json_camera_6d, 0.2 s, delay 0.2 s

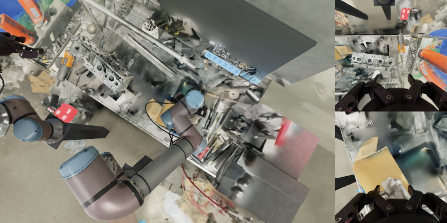R 97 16 1078, -4 22 97, 76 -63 18, 88. L -550 -274 790, 28 -31 91, -84 -54 7, 88. Camera 1170, 0 -12 -99
{"right": {"position": [0.097, 0.016, 1.078], "rotation": [-0.649, -0.747, 0.143, 0.759, -0.626, 0.177], "gripper": 0.088}, "left": {"position": [-0.550, -0.274, 0.790], "rotation": [-0.468, 0.779, 0.417, -0.837, -0.543, 0.075], "gripper": 0.088}}

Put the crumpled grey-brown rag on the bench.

{"right": {"position": [0.093, 0.019, 1.074], "rotation": [-0.650, -0.747, 0.140, 0.759, -0.626, 0.181], "gripper": 0.036}, "left": {"position": [-0.550, -0.274, 0.790], "rotation": [-0.468, 0.779, 0.417, -0.837, -0.543, 0.075], "gripper": 0.088}}
